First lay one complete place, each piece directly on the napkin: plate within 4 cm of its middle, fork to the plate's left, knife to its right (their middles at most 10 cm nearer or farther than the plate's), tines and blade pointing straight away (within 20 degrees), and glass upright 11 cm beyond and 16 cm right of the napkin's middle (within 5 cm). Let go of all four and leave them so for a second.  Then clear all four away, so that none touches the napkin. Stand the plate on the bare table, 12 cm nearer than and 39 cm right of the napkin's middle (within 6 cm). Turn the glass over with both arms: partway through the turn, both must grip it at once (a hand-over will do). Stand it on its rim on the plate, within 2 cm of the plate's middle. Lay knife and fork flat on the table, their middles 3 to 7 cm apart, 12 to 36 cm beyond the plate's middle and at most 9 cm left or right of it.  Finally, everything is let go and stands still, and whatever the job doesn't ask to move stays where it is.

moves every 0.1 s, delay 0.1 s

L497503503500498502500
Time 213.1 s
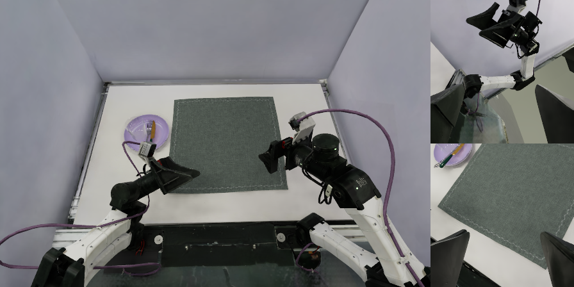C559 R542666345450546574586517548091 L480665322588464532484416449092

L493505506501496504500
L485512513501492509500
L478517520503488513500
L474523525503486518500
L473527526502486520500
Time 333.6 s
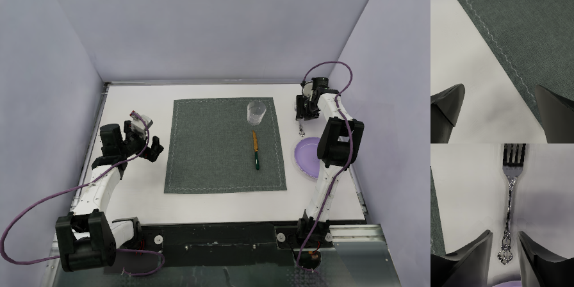C559 R595728418498590544600501503030 L440703370548550572584499445091

R461489478504501500500
R461497475503502500500
R470494483504503499500
R471488486506503499500
R471486487508503499500
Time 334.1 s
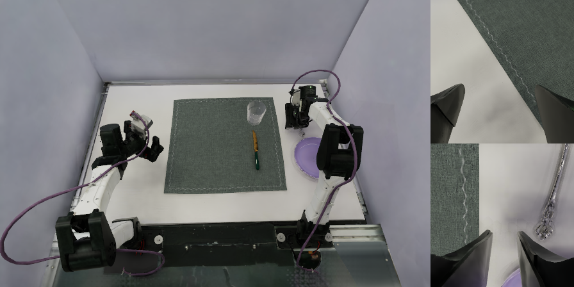C559 R583729408495590543600503505030 L440703370548550572584499445091

R466490479506503499500
R471490485506503499500
R471490486506503499500
R471492484506504500500
R468494477505504500500
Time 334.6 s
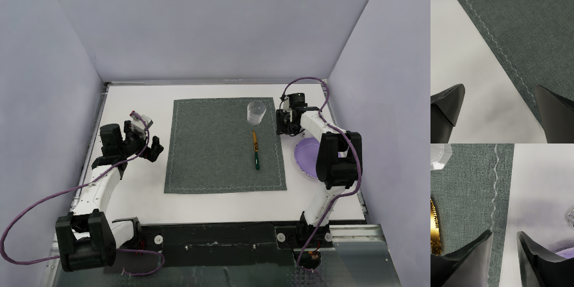C559 R571729399496589546600502505030 L440703370548550572584499445091

R472492483505503500500
R471492484506504500500
R472493484506505500500
R468496477505505499500
R472495482505504499500
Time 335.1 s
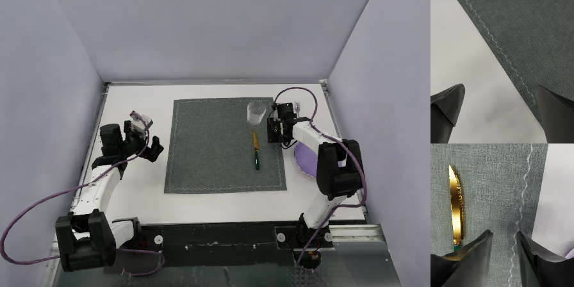C559 R561730390495588547600503505030 L440703370548550572584499445091

R475493485505504500500
R480494488505505500500
R481495487504505500500
R481495487504504499500
R484495490504504499500
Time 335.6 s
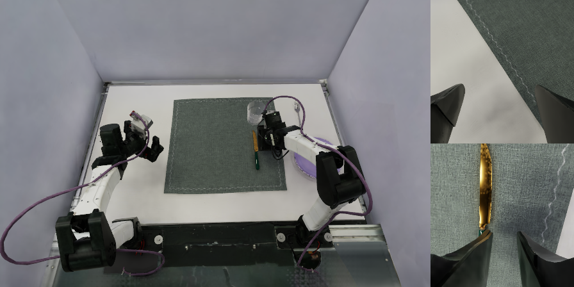C559 R551731382494587548600503506030 L440703370548550572584499445091

R489495493504504499500
R492495495504504499500
R493494496504504499500
R493494496504504499500
R492494495504503499500
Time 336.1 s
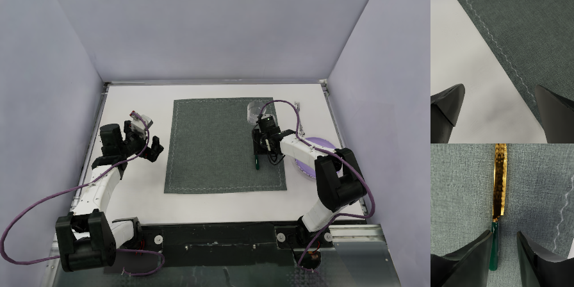C559 R547731379495587549600503505030 L440703370548550572584499445091

R492494495504503499500
R493495496503503499500
R496494498503503499500
R498494500503503499500
R500494501503503499500
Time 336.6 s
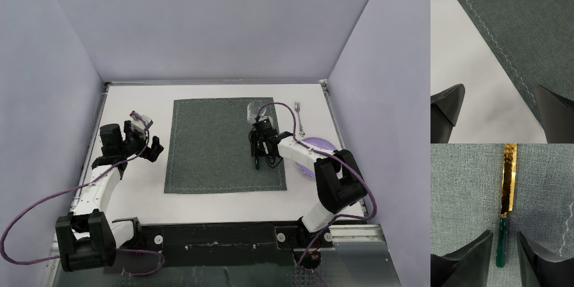C559 R544731377495587550600503505030 L440703370548550572584499445091

R500494501503503499500
R499494500503502499500
R499494500503502499500
R500494501503502499500
R499494501503502499500
R499494501503502499500
R499495501503502499500
R499495501503502499500
R500494501503502499500
R500495500503502499500
R500495500503502499500
R500495500503502499500
R499494501503502499500
R499494501503502499500
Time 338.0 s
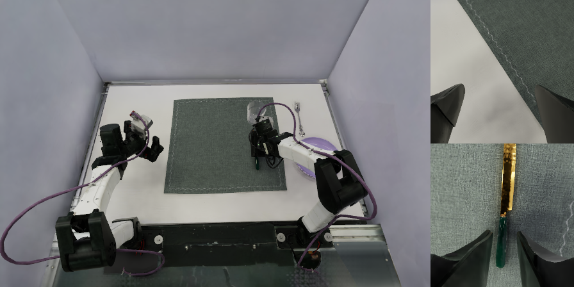C559 R544731377495586550600503504030 L440703370548550572584499445091

R499494501502502499500
R499496501
R499496501
R499496501
R499496501
R499496500
R499496500
R499496500
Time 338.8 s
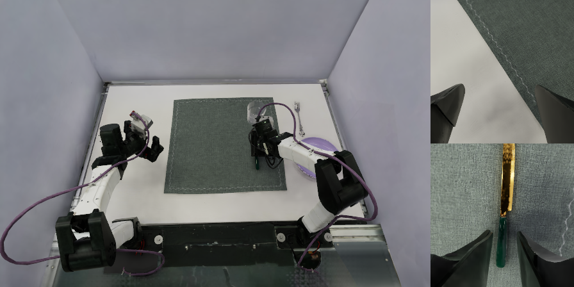C559 R544731377496586551600503503030 L440703370548550572584499445091

R500496501
R500496501
R499499502
R498502502499502499500
R498505503
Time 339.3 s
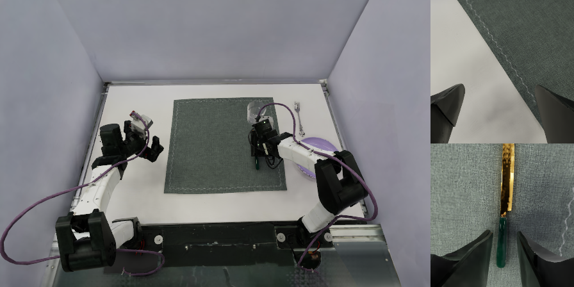C559 R544731377496586551600503503030 L440703370548550572584499445091

R497508503498502498500
R498510504497501498500
R497511504496501497500
R497508506497501498500
R497506506
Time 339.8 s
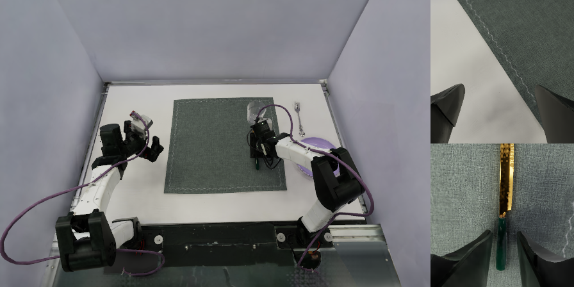C559 R544734376498587549600501501030 L440703370548550572584499445091

R497506506
R497507505499501499500
R497509505498501499500
R497507506
R497506507
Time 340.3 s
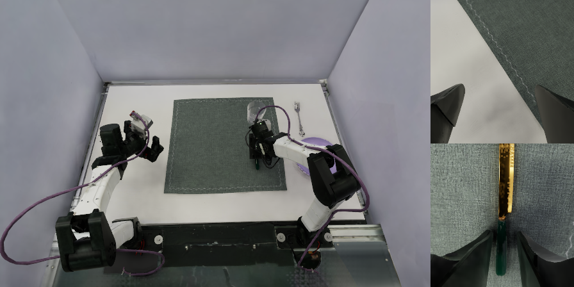C559 R545738376500589545600500501030 L440703370548550572584499445091

R496505507
R496507508
R497507507
R500500500
R500500500
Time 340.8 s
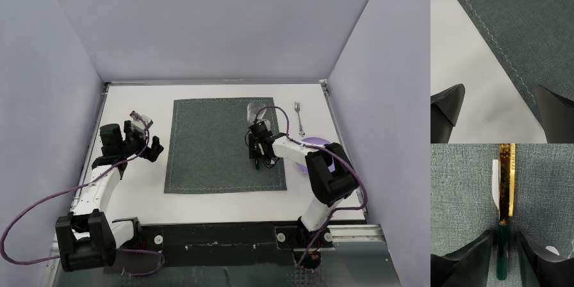C559 R544738377500588547600500501030 L440703370548550572584499445091

hold
hold
R500500499500500500470
R500500499500500500470
R500501499500500500481
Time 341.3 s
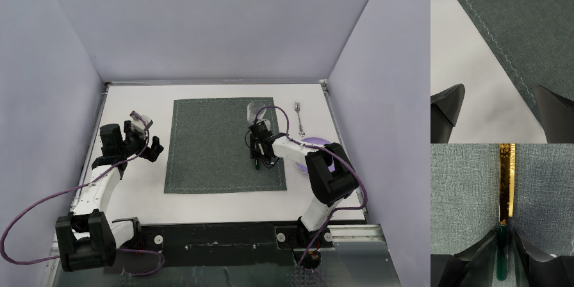C559 R544738377500588547600500501015 L440703370548550572584499445091

R500501499499500500490
R500501499499500500490
R500501499499500500490
R500495499
R500488499
R503474499
R505459499
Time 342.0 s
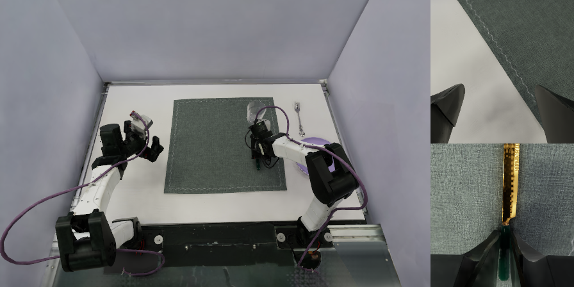C559 R545738376500589546600499501011 L440703370548550572584499445091

R503460503
R513461502
R526469497
R530477495
R536480495 L505500502
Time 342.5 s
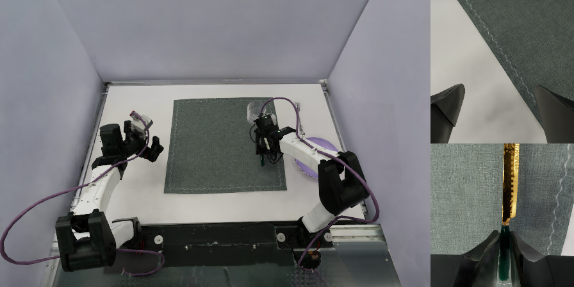C559 R549726376500588547600500499011 L440703370548550572584499445091

R537485493499497500490 L510501504
R542490491499496500490 L515502506
R532495490498496500490 L513502506
R532499491497495499490 L521503510
R533500494497494500490 L529504514501499500500
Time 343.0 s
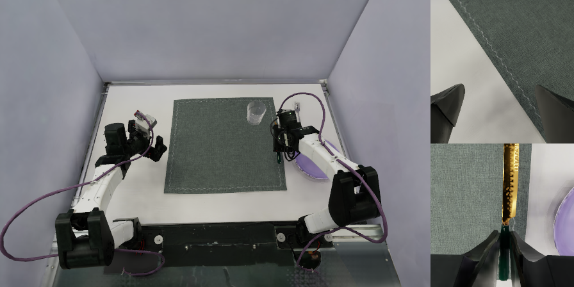C559 R564719375502587549600500497011 L444703371549550571583499444091

R539500496497495500490 L537505518
R543500502498496500490 L541505520502499499500
R538501508498494500490 L538501523504497499500
R534502514498493501490 L539497526505497498500
R525501515499493501490 L529492524506496498500
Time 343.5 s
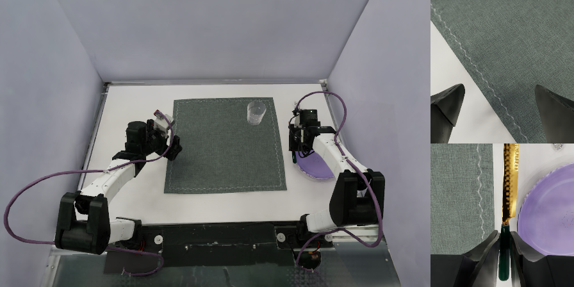C559 R579720375503589546600499496011 L459709374552552567580497440091

R525498522500494501490 L531488526507496498500
R526495525502494501490 L534485528508496498500
R533495531502495501490 L541486530508497498500
R528497525502495501490 L535488525507498498500
R526498526502495501490 L533489524506497497500
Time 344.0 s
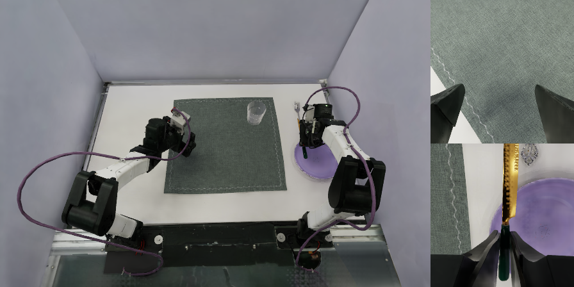C559 R591721382502589545600499497011 L472711379553551567579498438091

R524498527502495501490 L535489524506497497500
R529498533502495501490 L542488528507498497500
R525498527502496501490 L537488523506498497500
R521501529501496502490 L537489522506498497500
R516503532501496502490 L538489522506498496500
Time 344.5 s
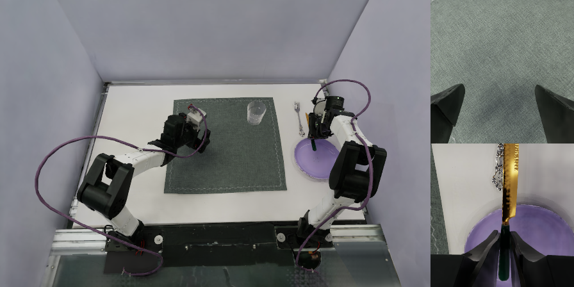C559 R602722391502589545600499498011 L487714385555550566577499436091

R516503541501496502490 L544489526507498496500
R514504532501496502490 L537490521506498497500
R513505531501497502490 L538491520505498497500
R512505533501497502490 L539490521505498496500
R513506542501497501490 L544490525506498496500
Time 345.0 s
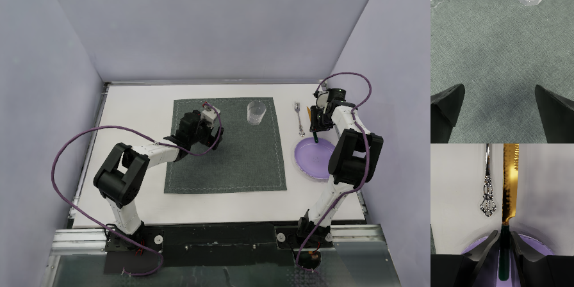C559 R607725404501589545600499500011 L500715391557548567576499435091

R510506535501497502490 L536491520505498497500
R508510528500498502490 L538492517505499497500
R506512522500498502490 L540491519505499497500
R507513527 L546492522505499496500
R506511522 L537494518504498497500
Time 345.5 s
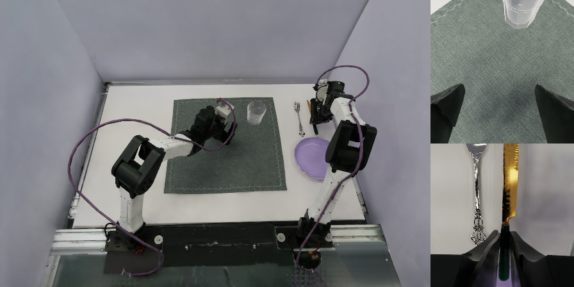C559 R610728415501589545600499500011 L512716397559545567575500434091

R504512516 L534496514503498497500
R502511509 L531495512503498498500
R502509509501498501490 L532493514503498497500
R502509510502498501490 L528495512502498498500
R502509510503497501490 L523498509
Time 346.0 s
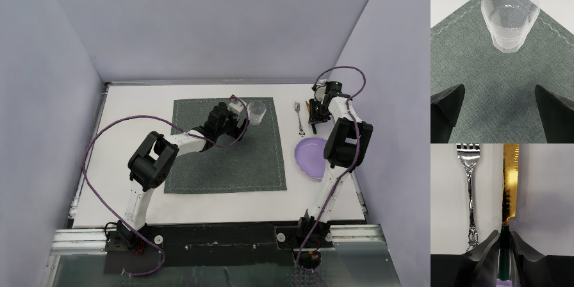C559 R611734418501590543600499500011 L524717402561542567574500433091

R502506511503498501490 L518498506
R502504510504498501490 L516497505
R502505509503498501490 L515497504
R502506508503498501490 L515496504501498499500
R501507506502498501490 L515497504
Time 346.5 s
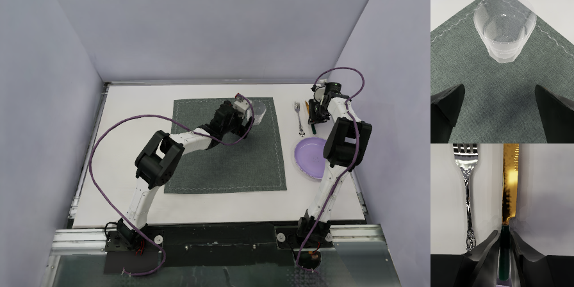C559 R611735419501590544600499500011 L530718405561542567574500433091

R501509506501498501490 L514497503
R501509504 L513497503
R501509504 L511496502
R501507504501498501490 L509495501
R501505505502498501490 L507495501
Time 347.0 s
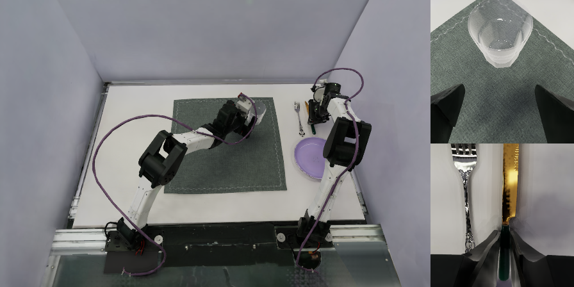C559 R611736419501590544600499500011 L532718406561542567574500433091

R501505505502498501490 L507495501
R501505504501498501490 L507495501
R500506503 L507495501
R500506503 L507494501
R500506503 L507495501
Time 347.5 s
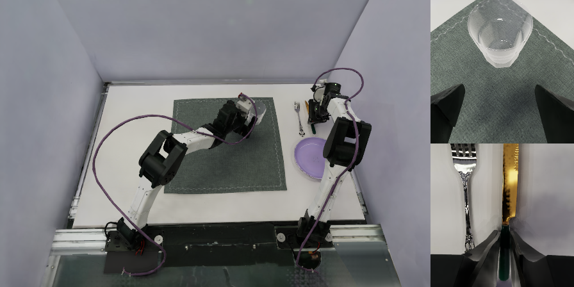C559 R611736420501589545600499500011 L532718406561542567574500433091

R500506503 L506495500
R500506503 L504497500
R500506503 L503497501
R500505503 L503497501
R501502503 L504497501
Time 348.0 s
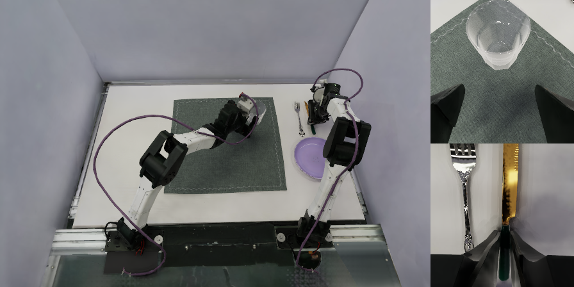C559 R611737419500590544600499501011 L533718406561541568574500433091

R501498504 L504497500
R502496504 L504497500
R502496503 L504497501
R502496503 L504497501
R502496502 L504497501
R502496502 L504497500
R502496502 L504497500
R502496502 L503497500
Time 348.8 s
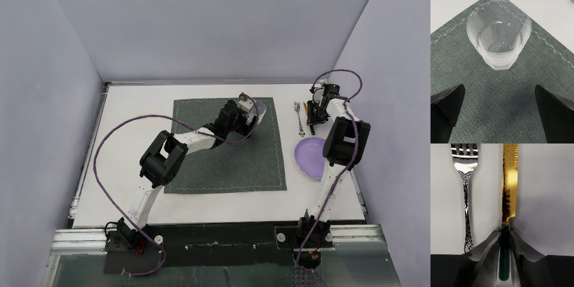C559 R610738420499590544600500502011 L533718406561541568575500433091

R502496502 L503497500
R502496502 L502497501
R502496502 L502498501
R502496502 L502499500
R503496502
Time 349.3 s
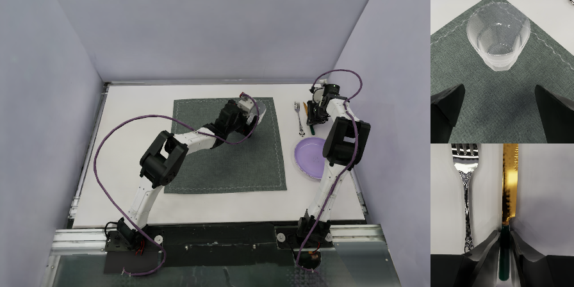C559 R610738420499590544600500502011 L533717406560541568575500434091

R503496502
R502496502 L505502504502500499500
R502496502 L508506509
R501496502 L516513518504500497500
R501496502 L521516525506500495500
R501497502 L517510521506500495500
R501496502 L517505520506500495500
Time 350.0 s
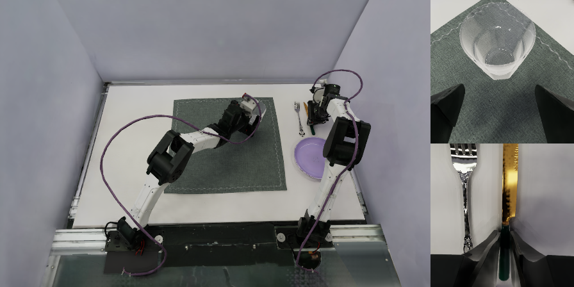C559 R611738420499590544600500502011 L538725411561540569575500434091

R501496502 L517497518506500495500
R501496502 L520490520507500494500
R501496502 L514492515506500495500
R501496502 L510496512504500497500
R501496502 L509497510503500498500
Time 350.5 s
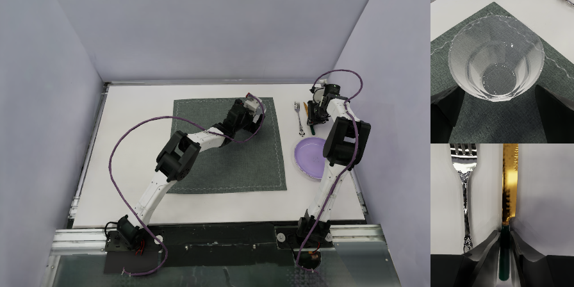C559 R611738420499590544600500502011 L543727417562535570575500434091

R501496502 L510495511503500498500
R501496502 L509497509502500498500
R501497502 L507500507
R501498501 L506503506
L506504505500500500500
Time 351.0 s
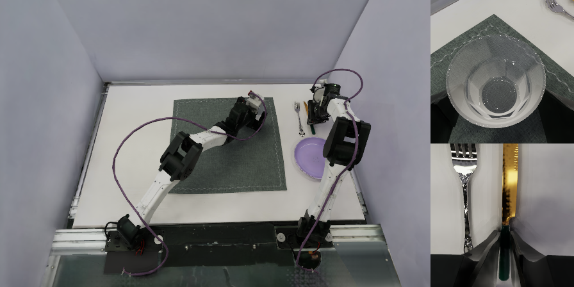C559 R611738420499589545600500502011 L547726421563531571575500434091

L505503504
L503502502
hold
hold
hold
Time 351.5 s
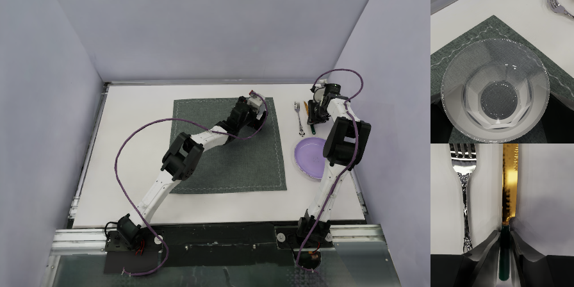C559 R611738420499589545600500502011 L547727422563531571575500434091

hold
hold
hold
hold
R500499500500500500520 L500500500500500500460
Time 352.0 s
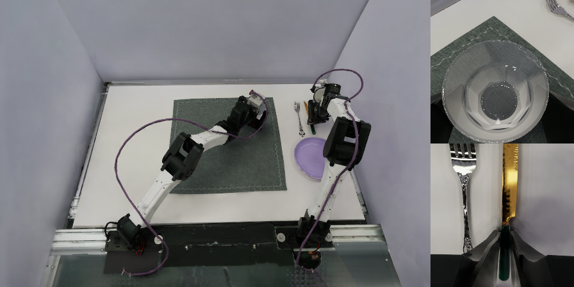C559 R611738420499589545600500502011 L548727422563531571575500434091

R500499500500500500520 L500500500500500500460
R500499500501500500519 L500500500501500500465
L500500500501500500469
L500500500501500500469
R499501498 L499500500500500500469
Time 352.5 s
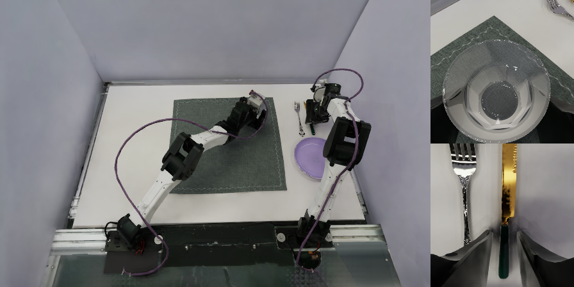C559 R611737421499589546600500502030 L548727422563531571575500434077

R499501497
R499501497 L499494500
R498501496 L499488499
R498501496 L497474496
R499501496 L495459494
R499501496 L495459493
R498501496 L492448489496501497490
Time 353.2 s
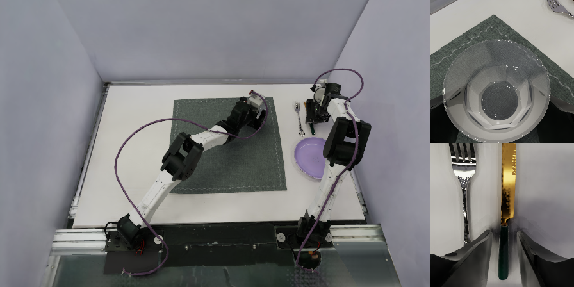C559 R611737421499589547600500502030 L547727422562533571575500434077

R499501496 L490439485495501493490
R499502496 L487437480489501489490
R499501496 L486436477486502486490
R498494496 L485440477483502483490
R498487496 L481449477481502483490
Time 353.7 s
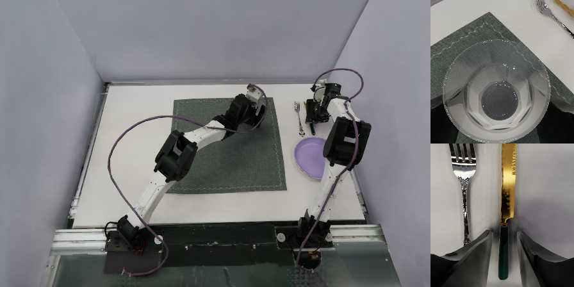C559 R611737421499589547600500502030 L545716415564539566575488435077

R495472494500499501500 L480458479479502483490
R492458493 L481464480478502484490
R492457493502499501500 L486467483484502487490
R482456489506497502540 L489468484485503487490
R471462483509496503540 L491468484485503487490
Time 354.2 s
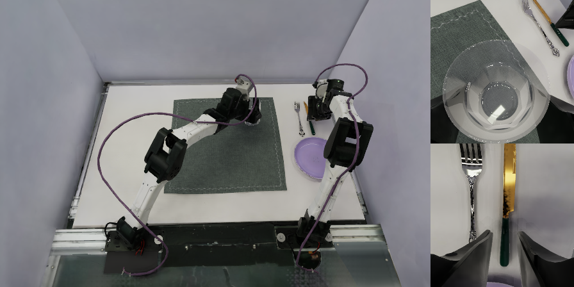C559 R611729421499588548600500503036 L540709410569544557572462442077

R467474479508496503540 L492467485487503487490
R461481478510495504523 L490466487487503487490
R455485483514494504519 L489464489488503487490
R450489482515494506508 L489463488487503486490
R450485483517494506500 L489463488487503486490
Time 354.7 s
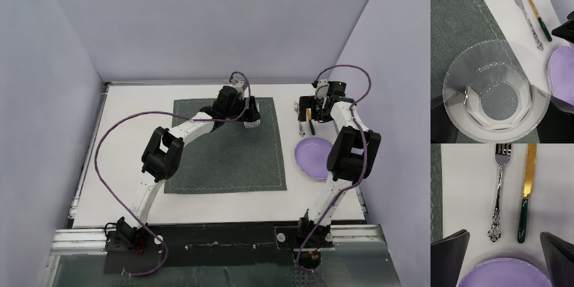C559 R599719411493581559600502509092 L538708407574547547567443452077

R452480487519494506500 L490463487487503486490
R453480487519494506500 L490463486487503486490
R453481485519494506500 L491464485486503487490
R452483484519494506500 L490464485486503487490
R453484483518495506500 L490464485486503487490
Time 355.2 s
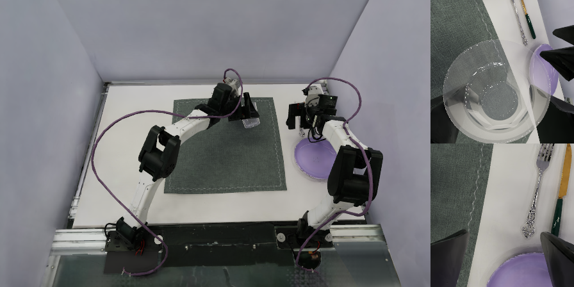C559 R584712404484566574598504518092 L536705405579547539560428465077

R453484483518495506500 L489464486486503486490
R454483484518495506500 L489463486487503486490
R455484482518495506500 L489464485487504486490
R456484482518495506500 L490463485487504486490
R457485481517496506500 L490462485487504485490
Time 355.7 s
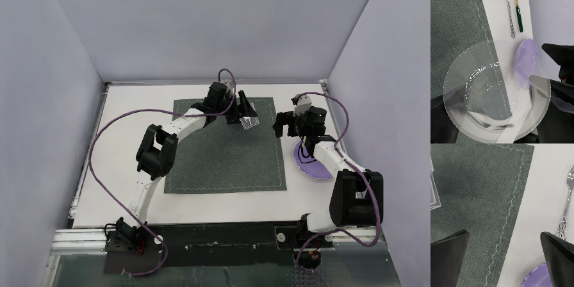C559 R568706397475549583596505527092 L534704403584545531552417480077

R459485481517497506500 L490461486488504485490
R460485481517497506500 L490460486488504485490
R461485480517498506500 L490459487489504485490
R463485481517498506500 L490458487489504485490
R476490487512500505500 L491460488494503487490
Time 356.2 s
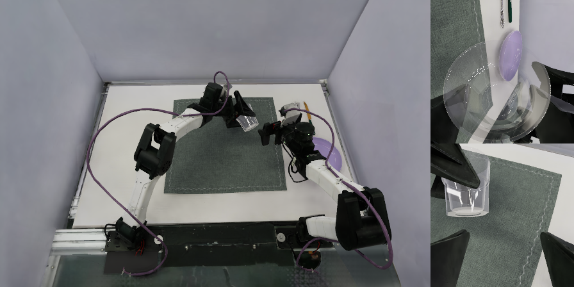C559 R551700389463530588593503537092 L533703401588542523543410498077

R480491489511501505500 L491461489495503488490
R483493490510502505500 L491461489496503488490
R481496487509501505500 L491461490496504488490
R481497487508500505500 L490462491497504489490
R487496490507502504500 L490463492499504490490
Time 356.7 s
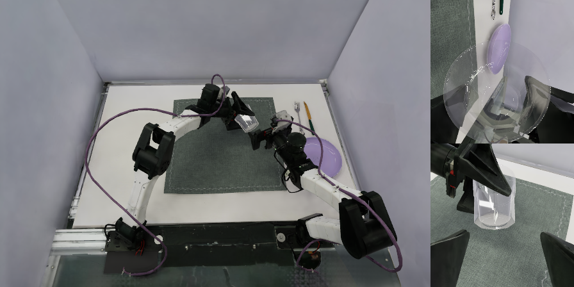C559 R540695385458515589591501542092 L532701399591536518535407510077

R491498492505502504500 L491465492500503491490
R493500492504502503500 L491466491501503492490
R495502492503502503500 L491467492501503492490
R494504492503502502500 L491465492502503492490
R493504491502501502500 L491465493502503492490
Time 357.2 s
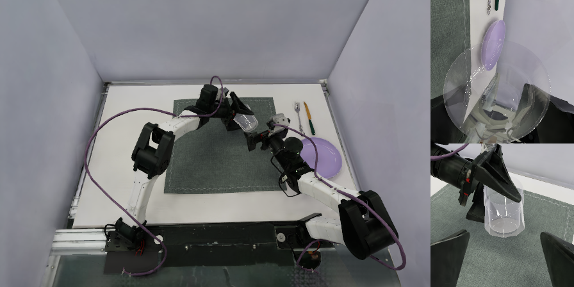C559 R537692383457508590590500543092 L531700399593534516532406515077

R493504491502501502500 L490466493502503493490
R496506493 L491466493503503493490
R499508494 L490467493504503494490
R501509495 L491468493504503494490
R501510495 L491468494505503494490
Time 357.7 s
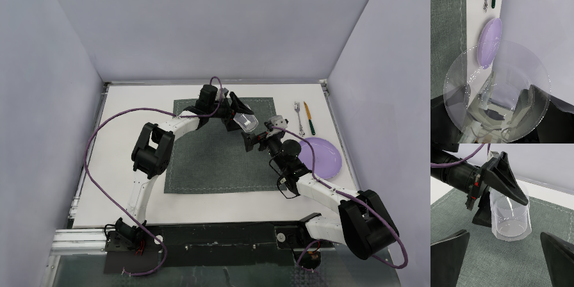C559 R535690382456504590590500544092 L531699399593533516530406518077

R501511495 L491468494505503495490
R500511495 L491469494505503495490
R500511495 L491469494505503495490
R500511495 L490469494505503495490
R500512495 L491469494505503495490
R500512495 L491469494505503495490
R500510495 L490469494505503495490
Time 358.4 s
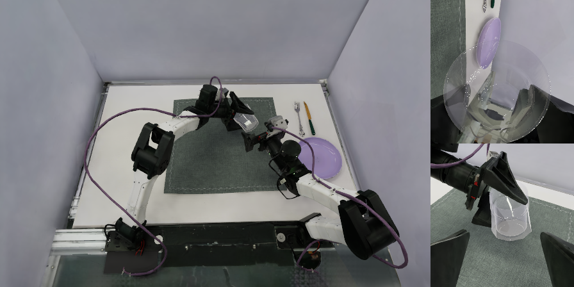C559 R535691382457504590590500543092 L531699399593532516529406518077

R501507497 L491469494505503495490
R501507497 L491469494505503495490
R501507497 L491469494505503495490
R500507497 L490469494505503495490
R500508497 L491469494505503495490
R500507497 L492471495505503495490
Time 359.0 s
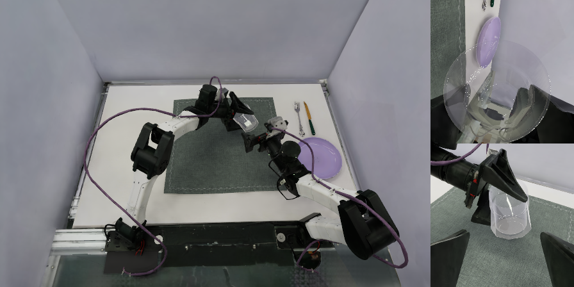C559 R535691382457504590590500543092 L531698398594532515529406518077

R500507497 L494475496504503496490
R500508497 L495479495503503497490
R500508497 L494481496503502497490
R500508497 L495481496503502497490
R500508497 L495481496503502497490
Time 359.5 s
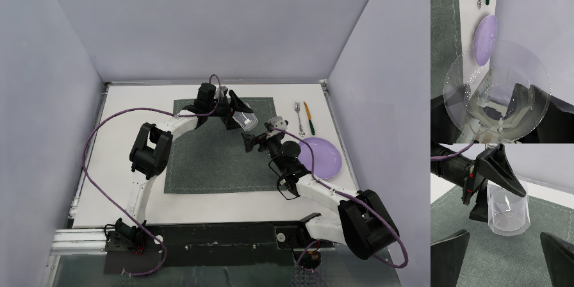C559 R535691382457504590590500543092 L530696398594530515528405517077

R500508497 L495481496503502497490
R500507497 L495481496503502497490
R500505498 L495481496503502497490
R500505498 L495482497503501497490
R500505498 L496486498503501498490
